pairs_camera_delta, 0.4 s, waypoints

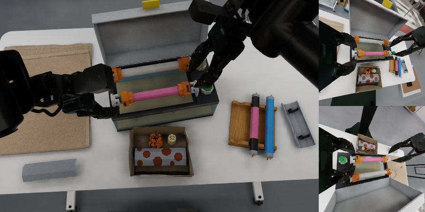R 94 -74 744, -46 57 68, -16 -80 57, 51. L -118 -23 723, 45 3 89, 18 98 -13, 51. Camera 824, -1 -41 -91

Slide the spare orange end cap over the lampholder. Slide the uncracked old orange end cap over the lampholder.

R: position x=-9 y=+18 z=+17 rotation rx=+11.1 ry=-1.6 rz=+0.8 grip=+1 | L: position x=+19 y=+2 z=+34 rotation rx=+1.0 ry=+0.1 rz=+0.6 grip=+2
